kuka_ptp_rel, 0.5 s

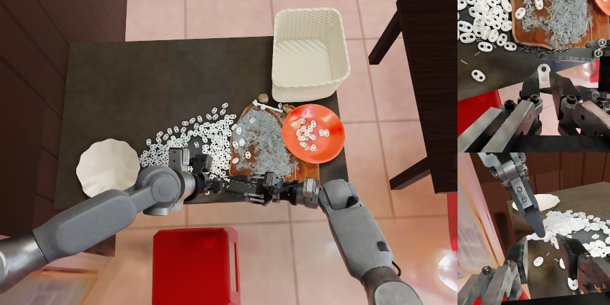R joints 14 40 -85 56 90 31 -64, 576 -166 109, 21 95 -23, 98 -22 -1, 36. L joints -32 -79 77 -74 -157 26 -35, 577 -153 119, 22 -48 -85, -19 -87 44, 14. Camera 322 -158 1187, 31 -1 -95, -4 -100 0

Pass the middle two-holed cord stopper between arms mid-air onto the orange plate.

R: PTP_REL {A1 -0.75, A2 0.16, A3 1.40, A4 0.50, A5 -1.42, A6 -0.58, A7 1.22}
R: GRIP(15.6)
L: PTP_REL {A1 0.01, A2 0.00, A3 0.00, A4 -0.02, A5 0.00, A6 0.06, A7 -0.03}
L: GRIP(8.8)
